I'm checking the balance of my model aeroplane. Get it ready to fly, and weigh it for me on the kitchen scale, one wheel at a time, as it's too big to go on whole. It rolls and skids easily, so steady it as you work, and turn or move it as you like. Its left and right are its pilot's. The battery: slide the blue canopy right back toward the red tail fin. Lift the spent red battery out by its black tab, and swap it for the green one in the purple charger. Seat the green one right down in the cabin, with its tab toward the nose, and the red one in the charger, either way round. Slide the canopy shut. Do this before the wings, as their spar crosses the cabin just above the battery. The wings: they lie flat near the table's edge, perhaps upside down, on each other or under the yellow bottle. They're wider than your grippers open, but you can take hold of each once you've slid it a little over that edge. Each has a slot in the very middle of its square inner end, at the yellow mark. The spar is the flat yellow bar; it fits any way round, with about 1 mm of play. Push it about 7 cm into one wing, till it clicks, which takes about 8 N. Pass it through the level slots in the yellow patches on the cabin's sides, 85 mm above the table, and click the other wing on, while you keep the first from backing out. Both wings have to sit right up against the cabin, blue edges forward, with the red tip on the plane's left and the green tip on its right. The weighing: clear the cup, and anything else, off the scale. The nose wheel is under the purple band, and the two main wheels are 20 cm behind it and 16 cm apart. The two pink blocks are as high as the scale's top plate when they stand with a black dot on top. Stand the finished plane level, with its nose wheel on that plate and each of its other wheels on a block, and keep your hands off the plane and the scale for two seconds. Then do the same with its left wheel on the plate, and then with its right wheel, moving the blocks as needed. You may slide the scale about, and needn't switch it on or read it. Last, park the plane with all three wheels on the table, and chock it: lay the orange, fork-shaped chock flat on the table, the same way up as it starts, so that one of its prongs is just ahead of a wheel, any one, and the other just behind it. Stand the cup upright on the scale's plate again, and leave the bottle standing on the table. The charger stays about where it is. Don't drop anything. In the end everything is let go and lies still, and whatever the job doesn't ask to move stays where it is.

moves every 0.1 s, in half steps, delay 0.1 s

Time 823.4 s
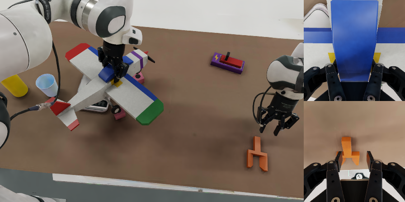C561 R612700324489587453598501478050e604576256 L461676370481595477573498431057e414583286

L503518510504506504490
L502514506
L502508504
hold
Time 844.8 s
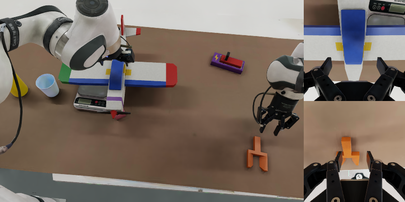C561 R613700324489587453598500478050e604576256 L467665377501596529400500502088e403576260

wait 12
L501518508
L501538514
L502560522
L502578530
L503580534
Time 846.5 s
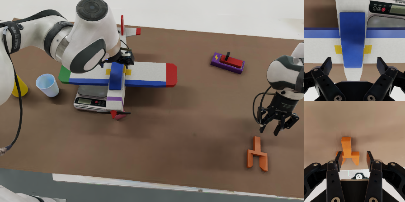C561 R613700324489587453598500478050e604576256 L466670377501596529400501503088e404576262

L503576536
L501562536
L501548534
L498532530
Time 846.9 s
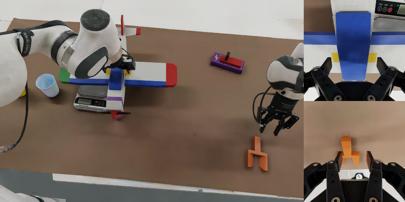C561 R613700324489587453598500478050e604576256 L467680379503596527400502503088e406576266

L496518526504498504500
L496510524504498504500
L494506523506498506500
L496506522504498506500
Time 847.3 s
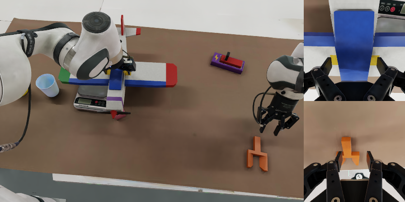C561 R613700324489587453598500478050e604576256 L467681380503596527400502503088e406577268

L496506522504498506500
L497506518504498504460
L501506516502498502460
L505504512502500500460
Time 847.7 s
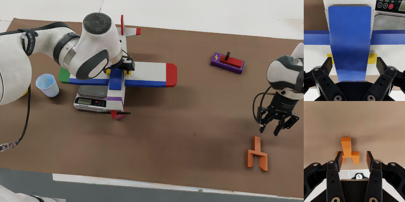C561 R613700324489587453598500478050e604576256 L466682381501596529400500502070e407577269

L507500508500500500460
L496504502498500502460
L496504500498500502460
L496504496498500502460
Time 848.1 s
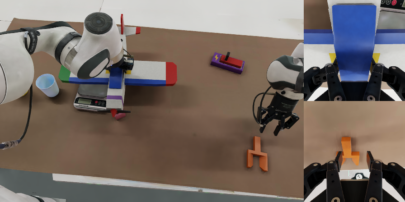C561 R613700324489587453598500478050e604576256 L467682383502595530400501502058e407577270

L496504494
L496504494
L496504494
L496504494
L496504494
L496504494
L496504494
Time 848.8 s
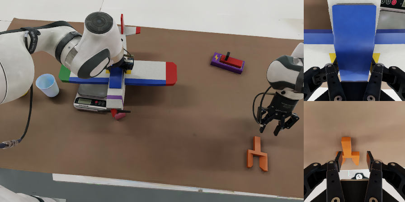C561 R613700324489587453598500478050e604576256 L467682383501595530400501502057e407577270

L496504496
L496504496
L496504496
L496504496
L496504496
L496504496
L496504496
L496504496
L496504496
L496504496
L496480496
L498458496
L513454489
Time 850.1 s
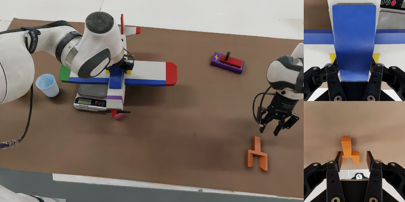C561 R613700324489587453598500478050e604576256 L467681382500596529400499502058e407577270

L533448483502498498490
L578454470504492496490
L619460455506488494490
L658466442508482493490
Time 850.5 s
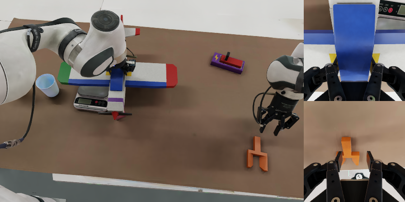C561 R613700324489587453598500478050e604576256 L471681378496597526400496498058e409577270

L682472438509478491490
L690476441509474491490
L690478447507470491490
L689476453507470489490
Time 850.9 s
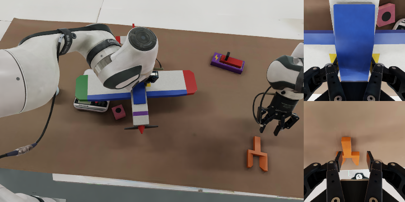C561 R613700324489587453598500478050e604576256 L493683364491596527401495485057e415579273

L691474457505470490490
L685472460505474490490
L679472460505478490490
L656476468505486490490
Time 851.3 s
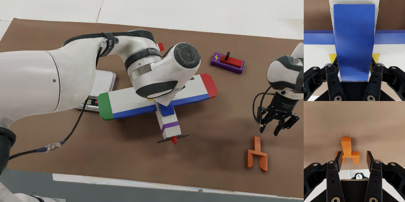C561 R613700324489587453598500478050e604576256 L515686355487596526405495470057e424584280

L635480476505492490490
L595490489503496490490
L566498501503500490490
L547488506503500490490
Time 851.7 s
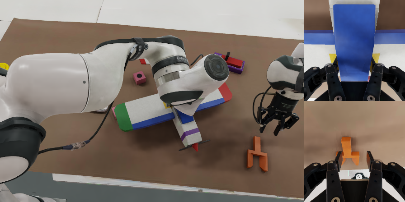C561 R613700324489587453598500478050e604576256 L527689351485596526406495466058e432589284

L540482505503502490490
L538482503503502490490
L538482503503502490490
L538490501503502490490
L538496501503502490490
L538502501503502490490
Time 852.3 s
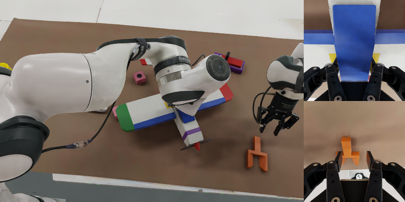C561 R613700324489587453598500478050e604576256 L527689351485595526406495465058e433589285

L536508499503502490490
L536508499501502490490
L536508497501502490490
L536508497501502490490
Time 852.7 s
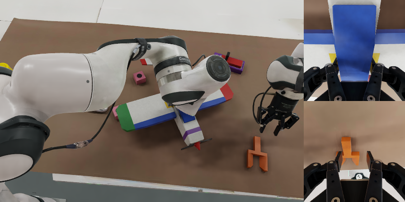C561 R613700324489587453598500478050e604576256 L527689352486595527406496465057e433590285

L536508497501502490490
L536508497501504490490
L536508497501504490490
L528508496499502492531
L524506496500502494531
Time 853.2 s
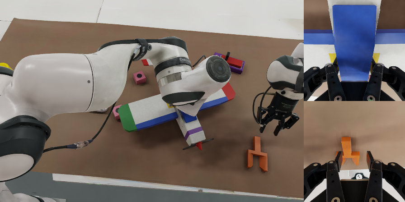C561 R613700324489587453598500478050e604576256 L529690352488595528406498466058e433590286

L518506497500502496531
L512502497500500498522
L504494500500500498510
L498486502
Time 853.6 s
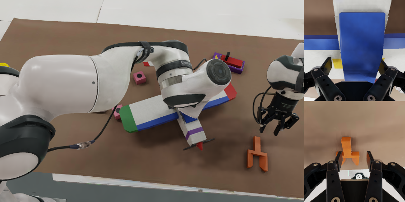C561 R613700324489587453598500478050e604576256 L532692351490596527406500466088e434591286

L496486502
L494488498
L492492497
L492494495
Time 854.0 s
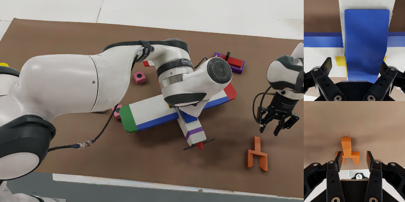C561 R613700324489587453598500478050e604576256 L533691352491596528406501466088e435591286

L492494495
L492496495
L490498495
L489500493
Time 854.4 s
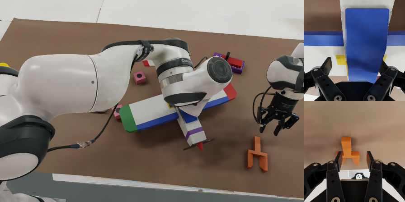C561 R613700324489587453598500478050e604576256 L533690352491595528406501466088e434591286

L491502493
L494504494
L496504494
L498502496
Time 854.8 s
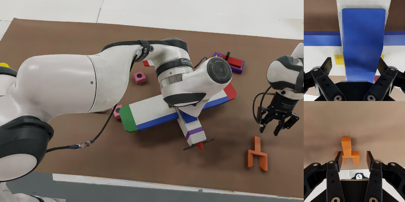C561 R613700324489587453598500478050e604576256 L532690352490595528406500466088e434590286

hold
hold
hold
hold
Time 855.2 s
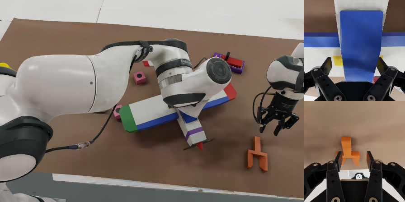C561 R613700324489587453598500478050e604576256 L532690351490596528406500466088e434590285

hold
hold
R488506501 L504472494
R476512500 L507446485
R468516500 L508416477
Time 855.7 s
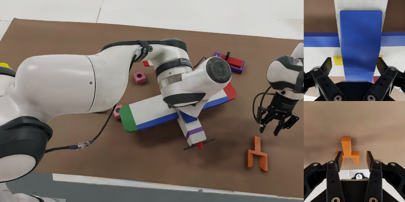C561 R612700324489587453598500478050e604576256 L532689351491596527406500466088e433589284

R462520501 L512398471
R468518504 L496412478500498500460
R474514506 L479438488500496500460
R480510506 L434476505498490500460
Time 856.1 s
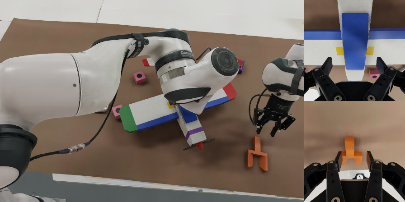C561 R610702323491587452598500480050e603576256 L531675347491596528406501466070e429586280

R485508507 L393504516498482498467
R485508507 L349520524498470494482
R486508505 L325522526497460490490
R490508505 L311520523499448488500
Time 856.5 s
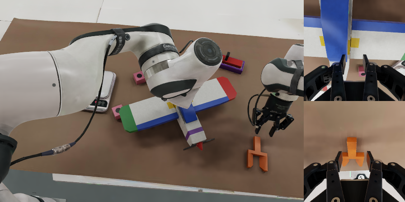C561 R608702324489588453598500479050e603576256 L514677351489597523411500454037e422582275

R496506502 L309516519501438486500
R500504502 L313516516501426484500
L319518514503420484500
L323518516503414482500
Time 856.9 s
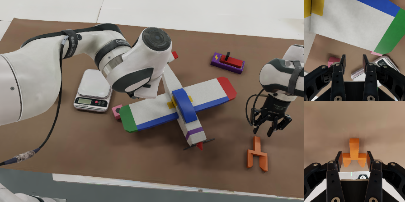C561 R607703324489587453598500478050e603576257 L484679355488598516431503428037e410577265

L327520517505410482500
R502498502 L329518519505408482500
R502498502 L331518519507408481500
R502498502 L331516521507410483500
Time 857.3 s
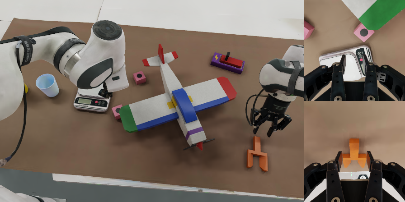C561 R607703324489587453598500478050e603576257 L456683359490599510470507405037e403575257

R500498502 L331516521509410485500
R500498502 L333516523509414485500
L333516523509418487500
L335514525509428489500
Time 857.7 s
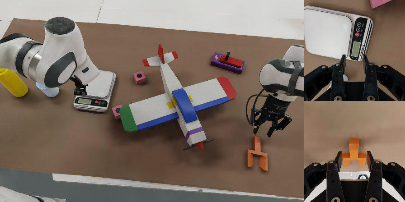C561 R608703324489587453598500478050e603576257 L428686363493599509514509401037e399575252

L336514527507436491500
L354512525508450493500
L370510526506462496500
L406506523506474498500
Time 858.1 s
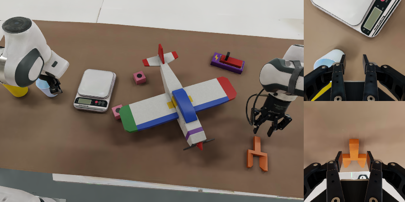C561 R608703324489588453598500478050e603576257 L403689365495599509541510409037e397575251

L431504521504484500500
L463502519504494502500
L483502517
L495502516
